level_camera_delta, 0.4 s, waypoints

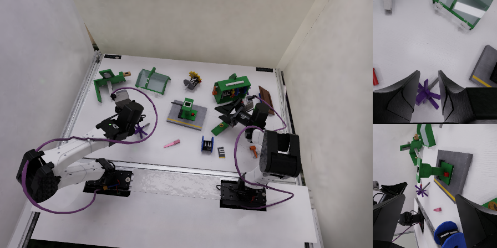R 178 800 488, -68 23 69, 36 93 4, 88. L -231 781 469, -16 48 86, 95 -16 27, 34. Camera 922, 2 88 47, 100 -2 0

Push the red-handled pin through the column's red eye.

R500500500500500500500 L412530486470477500500
